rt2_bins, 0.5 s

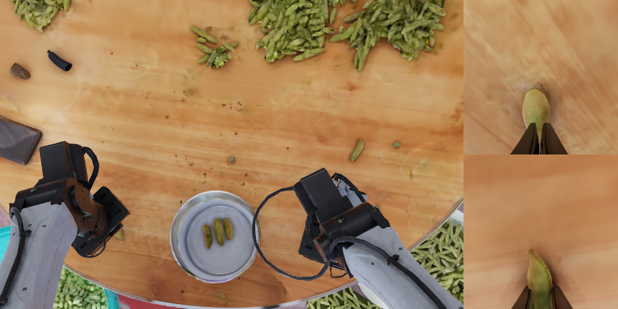R 246 -90 15, -1 -1 -100, -30 -95 1, 12. L 276 299 31, -1 0 -100, 73 -69 -1, 5. Camera 192 28 836, 26 6 -96, 2 -100 -6

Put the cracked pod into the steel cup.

0 131 158 175 133 122 150 236 128 128 128 128 128 128 243
